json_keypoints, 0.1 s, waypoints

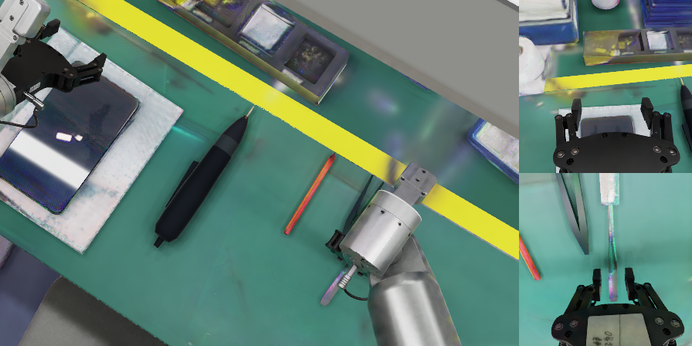R 403 -228 40, 1 0 -100, -15 -99 0, 27. L 459 217 204, 79 -13 -60, -16 -99 1, 70. Camera 224 -173 1207, 19 10 -98, 46 -89 0
{"right": {"points": [402.1, -228.3, 159.6, 406.6, -205.2, 39.7, 399.4, -251.7, 39.6]}, "left": {"points": [364.0, 233.1, 275.5, 451.5, 172.7, 203.8, 465.9, 261.3, 203.2]}}

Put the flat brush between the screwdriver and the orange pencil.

{"right": {"points": [402.2, -227.8, 137.2, 406.1, -204.6, 17.2, 398.7, -252.0, 17.3]}}
